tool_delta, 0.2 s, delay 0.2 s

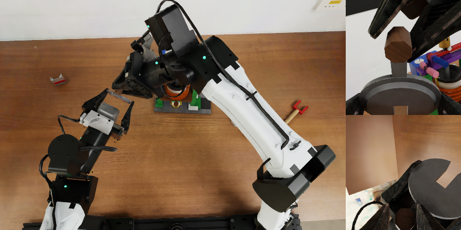R -119 455 252, -83 55 -3, 55 83 -4, 26. L -136 513 249, 40 2 92, 89 24 -39, 71. Camera 787, 1 93 37, 100 -1 0

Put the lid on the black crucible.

R500500500500500500474 L500499500501499500459
